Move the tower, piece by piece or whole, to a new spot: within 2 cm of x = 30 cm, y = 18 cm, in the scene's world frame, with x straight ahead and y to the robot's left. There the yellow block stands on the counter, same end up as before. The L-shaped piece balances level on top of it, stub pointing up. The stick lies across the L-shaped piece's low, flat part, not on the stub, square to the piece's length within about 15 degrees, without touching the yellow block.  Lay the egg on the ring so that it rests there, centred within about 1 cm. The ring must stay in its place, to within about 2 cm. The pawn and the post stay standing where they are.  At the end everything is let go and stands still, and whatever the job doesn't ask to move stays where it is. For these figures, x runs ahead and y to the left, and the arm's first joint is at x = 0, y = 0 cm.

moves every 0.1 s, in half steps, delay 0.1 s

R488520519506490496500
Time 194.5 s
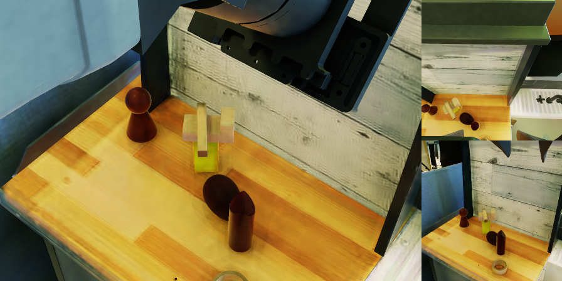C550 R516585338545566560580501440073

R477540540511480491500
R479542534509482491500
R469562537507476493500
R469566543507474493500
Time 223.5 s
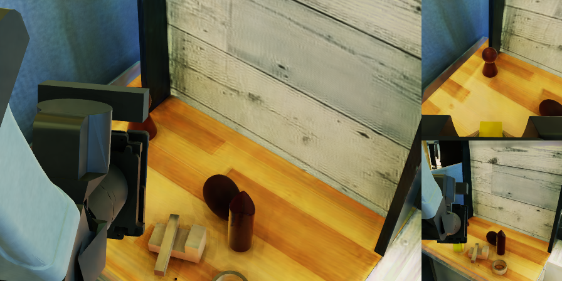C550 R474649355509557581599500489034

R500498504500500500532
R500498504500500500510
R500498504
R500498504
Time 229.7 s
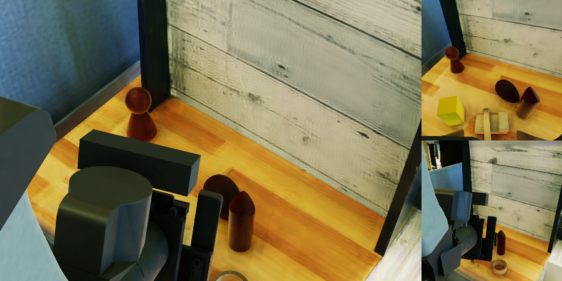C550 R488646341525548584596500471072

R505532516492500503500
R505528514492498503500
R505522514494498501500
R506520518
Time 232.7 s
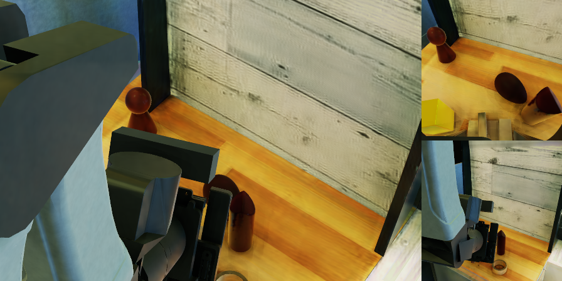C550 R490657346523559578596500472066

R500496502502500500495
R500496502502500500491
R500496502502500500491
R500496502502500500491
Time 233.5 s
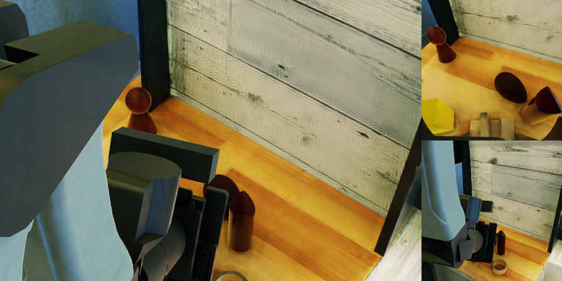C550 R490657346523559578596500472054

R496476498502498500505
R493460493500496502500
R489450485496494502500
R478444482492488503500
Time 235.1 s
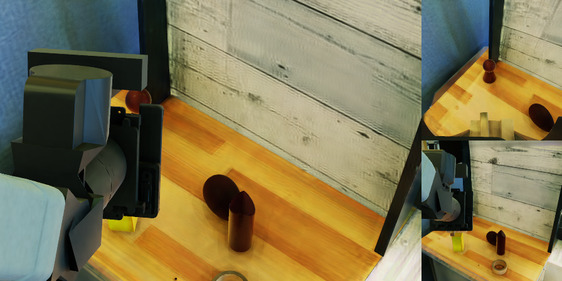C550 R474639353507559581600500492054

R498498520506506501500
R500498518506504501500
R499500514504504502500
R501502512
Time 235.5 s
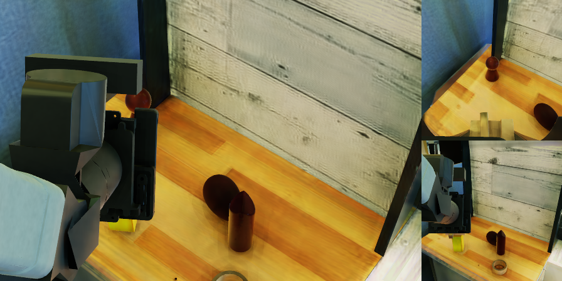C550 R473640354507558581600500492054

R501504510
R501502510
R501500508
R501498506
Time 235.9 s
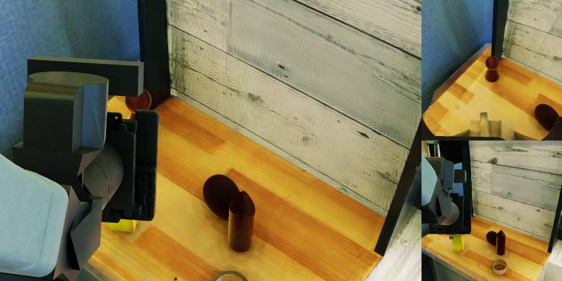C550 R473641354507558581600500492054

R500498504
hold
hold
hold
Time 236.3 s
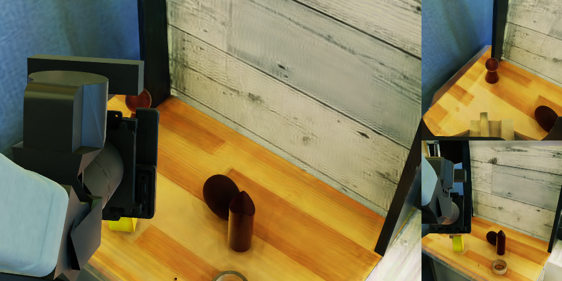C550 R473641355507557582600500491054

hold
hold
hold
hold
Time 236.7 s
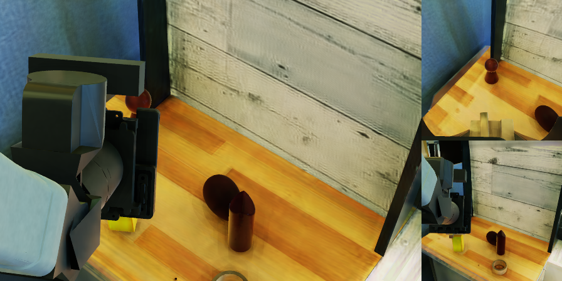C550 R473641355508557582599501490054

hold
R498504500498498500500
R498506500496498500500
R498508500
R498506500
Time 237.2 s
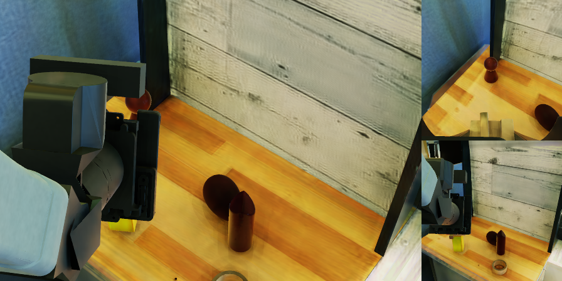C550 R473642355508558581599501490054

R500504502
R500502502498498500500
hold
hold
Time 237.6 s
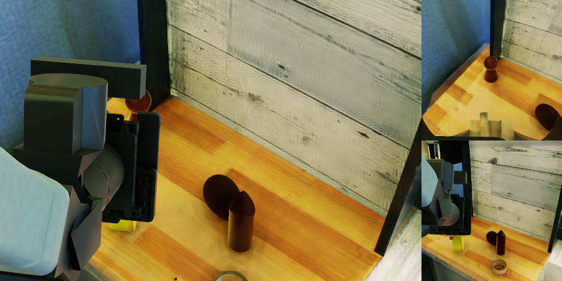C550 R473642355508558581599501490054

hold
hold
R498502500496498500521
R498502500496498500521
R498502498496498500514
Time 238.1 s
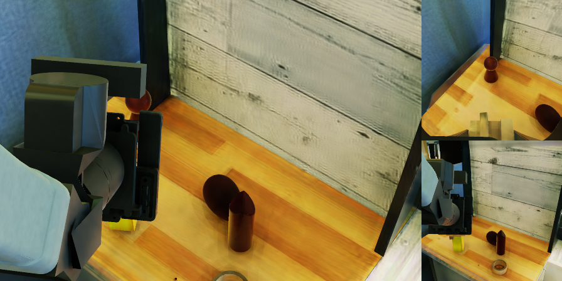C550 R474642356508558581599501490076

R498504496
R499506494
R500504496
hold
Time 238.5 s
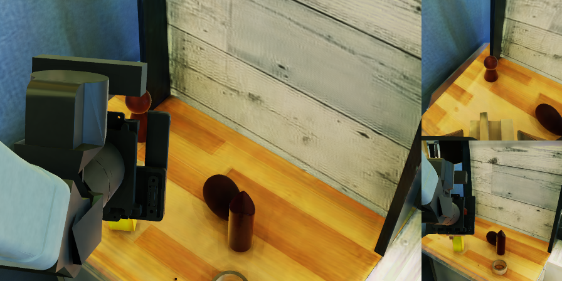C550 R473642355508559580599501490075

hold
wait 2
R500488496504500498500
R499480490508502497500
R503468488512502497500
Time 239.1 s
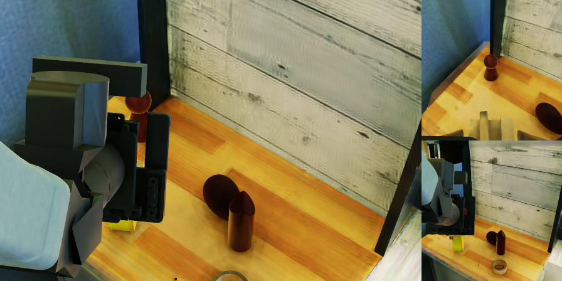C550 R473642355508559580599501490075

R505460486514502499500
R506464481510502499500
R506472479
R510478477494496501500
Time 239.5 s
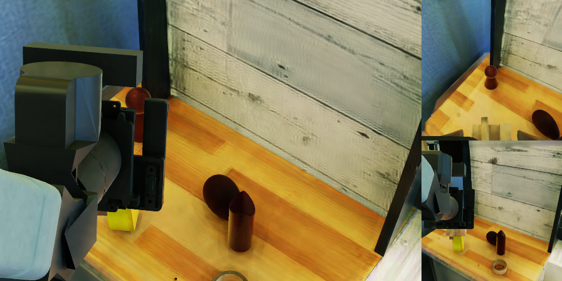C550 R474635355508553584599501490075

R514478477486494501500
R522470480478490502484
R527458488476486504484
R543468486470482503495
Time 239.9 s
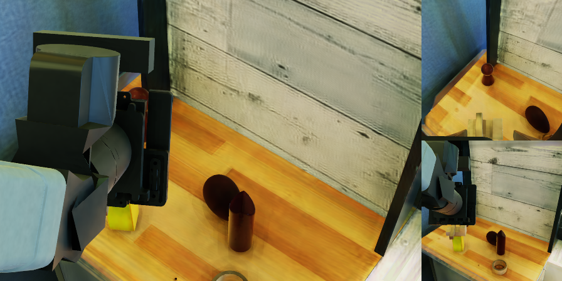C550 R478631354507560580600500491052

R552490478462478503506
R560516473454476500500
R564540471448472496500
R536542469458476498500
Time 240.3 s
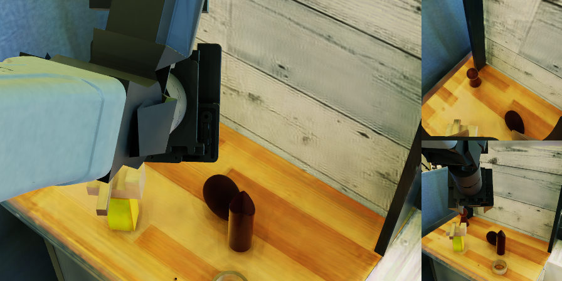C550 R490628356503572569600498498059

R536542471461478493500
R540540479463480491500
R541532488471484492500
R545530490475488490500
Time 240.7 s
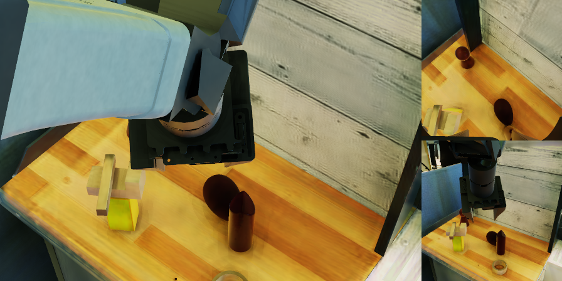C550 R496634355499584555600496509059

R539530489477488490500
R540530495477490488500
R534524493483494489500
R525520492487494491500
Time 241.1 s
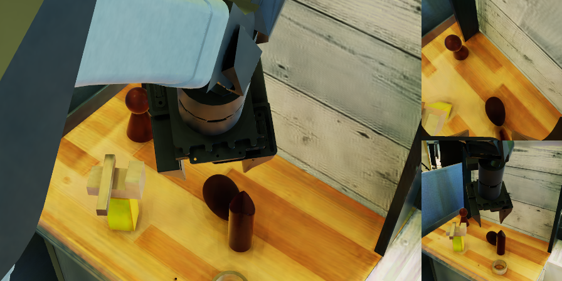C550 R500638355497588547599495516059

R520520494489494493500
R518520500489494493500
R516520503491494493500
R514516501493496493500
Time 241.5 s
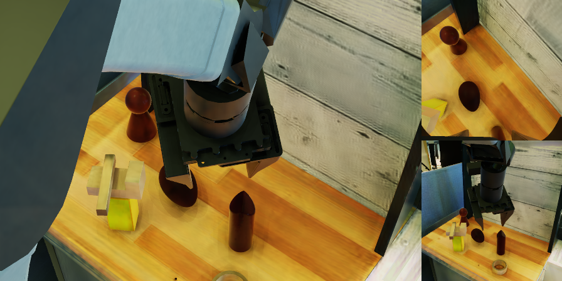C550 R501641356496590543598495520059

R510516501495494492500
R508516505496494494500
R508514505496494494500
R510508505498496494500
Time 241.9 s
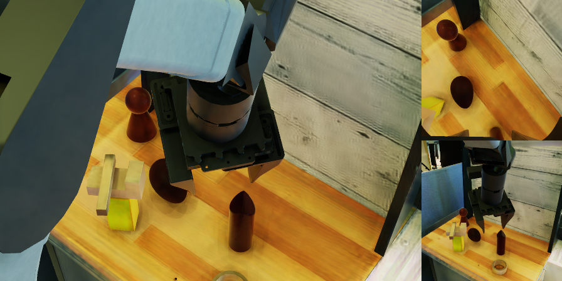C550 R501643356496591541597495523059

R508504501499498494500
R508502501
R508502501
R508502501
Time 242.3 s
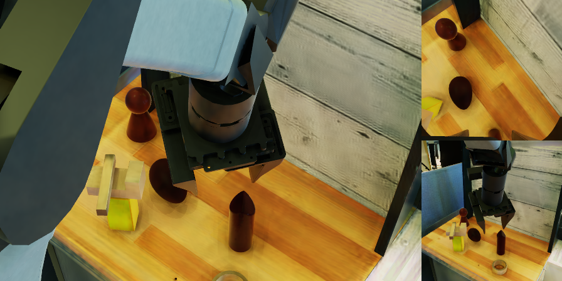C550 R502644356496591540597494524059

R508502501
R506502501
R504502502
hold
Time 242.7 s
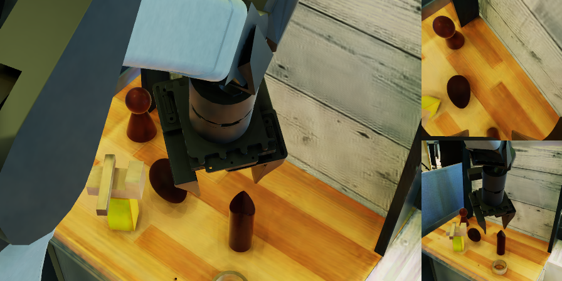C550 R502644356497592540597493524059

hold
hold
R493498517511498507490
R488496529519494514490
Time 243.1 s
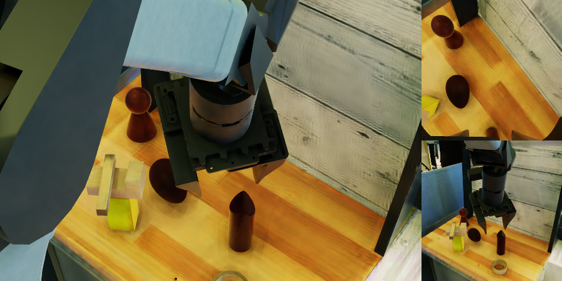C550 R503644356498591540597492523051

R477494538528490524500
R462496545533484533500
R455494542535482539500
R453496536536480543500
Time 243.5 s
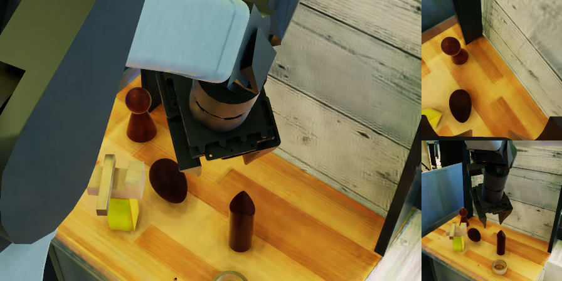C550 R500642363488584552596497528050

R450494530536478545500
R448488530538476545500
R450484528538474543500
R450480524540472543500
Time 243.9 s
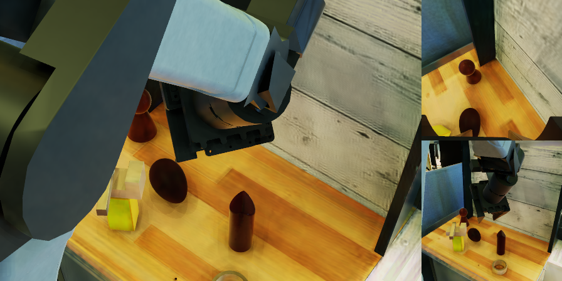C550 R495641369468571563593509537050

R453480518538474541500
R457482510536474541500
R460490501527476538500
R463498495523478536500
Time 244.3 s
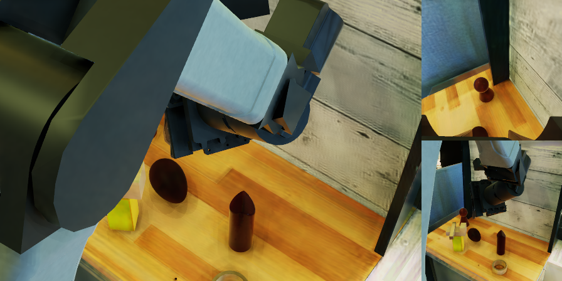C550 R491640372451554569586517548050

R469506489514484529500
R475510486508490523500
R481512486504494518500
R485512485501496516500
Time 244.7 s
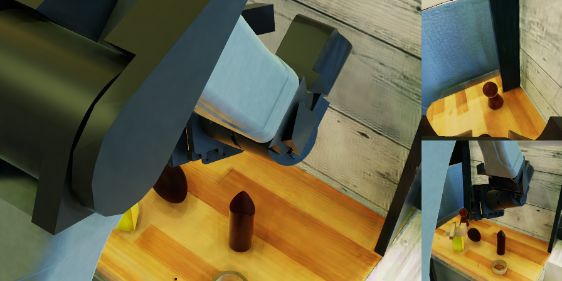C550 R488642372443546568582522554050

R489516485497496514500
R489512485497498512500
R491512487497498512500
R493508491497498510500
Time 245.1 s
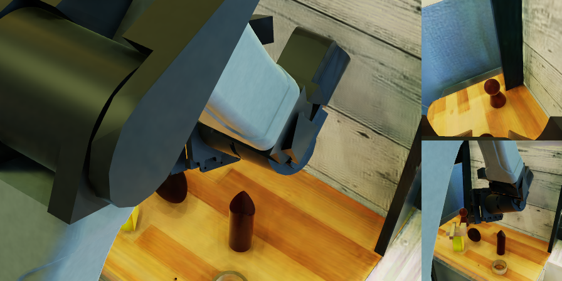C550 R487645372441545567581524554050

R493506491497498510500
R495500492499498508500
R496492494501498508500
R496490496501498508500
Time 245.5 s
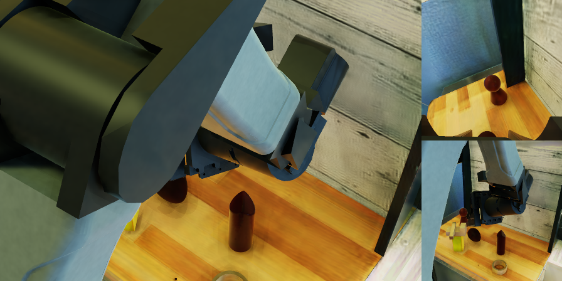C550 R486647371441546566580526554050

R496490496501498508500
R496490494501498508500
R498492496501500506500
R500494496
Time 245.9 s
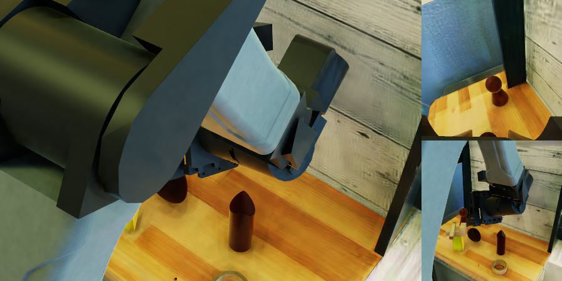C550 R486646371440544566579527554050

R500496496
R500496496
hold
hold
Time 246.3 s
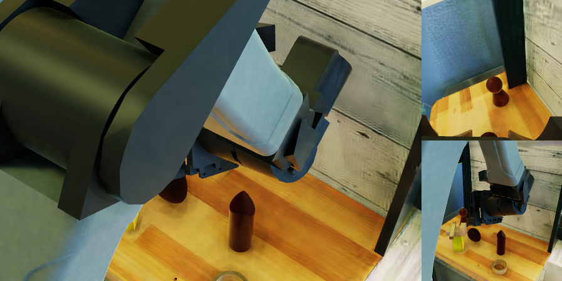C550 R486646371439544566579528554050

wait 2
R498506496498500502500
R498516494494500504500
R497526492492500505500
R495534490491500507500
R495532492492500505500
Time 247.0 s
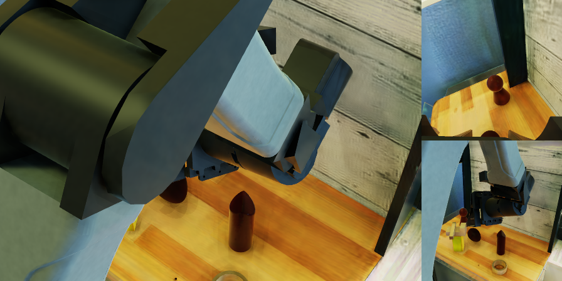C550 R486647370438544565579530554050

R495528492492500505500
R498524496494500504500
R498524496494500504500
R498528494494500504500
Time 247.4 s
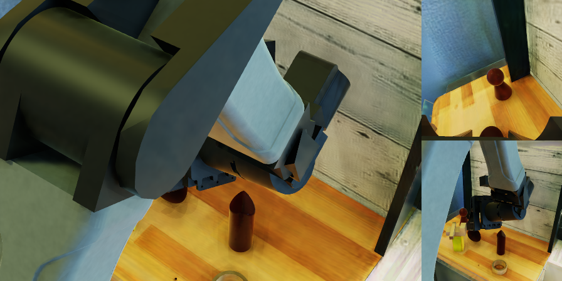C550 R485650369438545564578533553050

R498526494494500502500
R498520496
R498518496
R498520496496500502500
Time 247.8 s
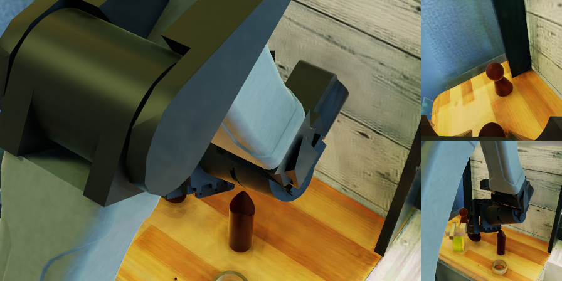C550 R485652368437545563578535552050

R498520496
R498518496
R498514498
R500512500
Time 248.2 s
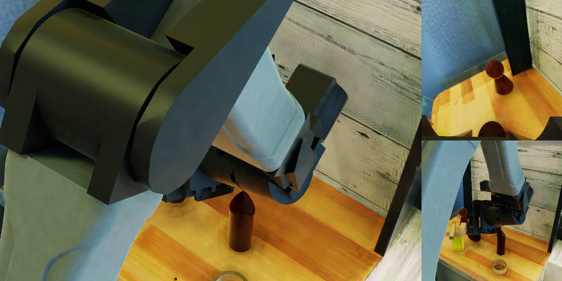C550 R484653367437545563578536552050

R500512500
R500512498
R500508500
R500504502
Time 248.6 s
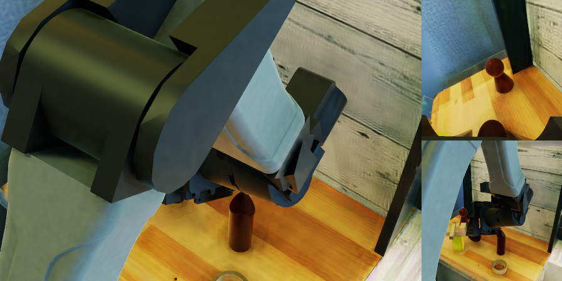C550 R484654367437546562577537551050

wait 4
R502498504
R502498504
R502498504
hold
hold
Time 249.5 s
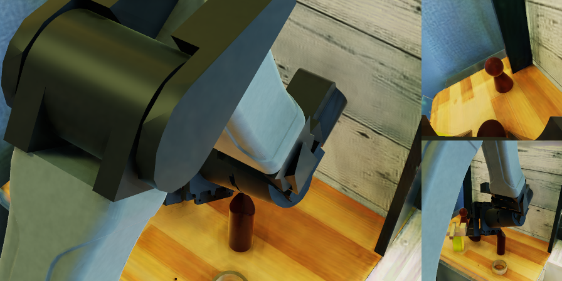C550 R484654367437546562577537551050

hold
R500500500500500500495
R500500500500500500495
R500500500500500500489
R500500500500500500489
R500500500500500500489
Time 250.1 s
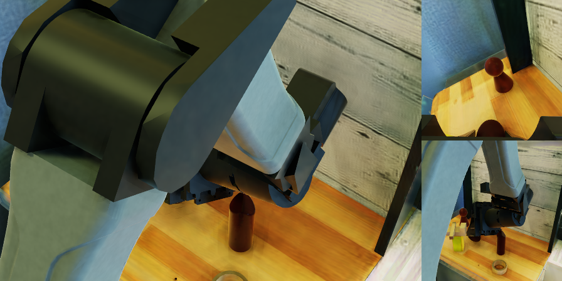C550 R484654367437545562577537551038

R500500500500500498489
R500500500500500498495
R500502500500500498495
R504486506504500496495
